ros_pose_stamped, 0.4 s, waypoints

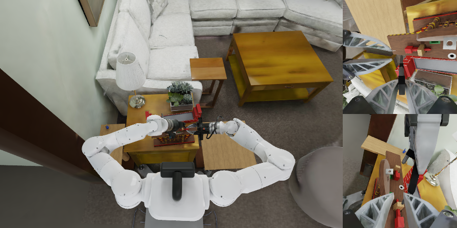R 410 -99 289, 19 85 -49, 91 3 41, 21. L 429 -45 327, 39 -52 -76, 16 85 -50, 7. Camera -98 8 1389, 50 1 -87, 0 -100 -1
right_pose: {position: {x: 0.4105, y: -0.0990, z: 0.2892}, orientation: {x: -0.523, y: -0.686, z: -0.460, w: 0.211}}
right_gripper: {position: 0.0215}
left_pose: {position: {x: 0.4289, y: -0.0450, z: 0.3267}, orientation: {x: 0.021, y: 0.938, z: -0.273, w: 0.214}}
left_gripper: {position: 0.0068}

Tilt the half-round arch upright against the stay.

right_pose: {position: {x: 0.4014, y: -0.0784, z: 0.2384}, orientation: {x: -0.463, y: -0.708, z: -0.490, w: 0.208}}
right_gripper: {position: 0.0212}
left_pose: {position: {x: 0.4323, y: -0.0310, z: 0.3176}, orientation: {x: 0.002, y: 0.956, z: -0.178, w: 0.234}}
left_gripper: {position: 0.0000}
